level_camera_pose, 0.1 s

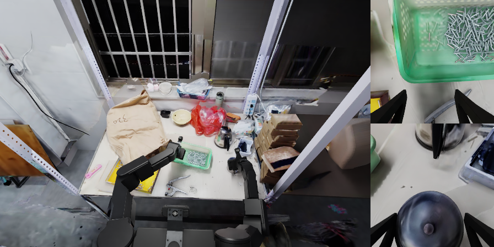R 316 1133 666, -15 75 65, 97 0 23, 84. L -67 1091 693, 9 96 27, 94 0 -33, 59. Camera 1225, -1 74 67, 100 2 0
R579783416485575565597500523084 L483773423509596527594500467059

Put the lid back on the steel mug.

R579783416485574565597500523100 L483773423509596527594500467060
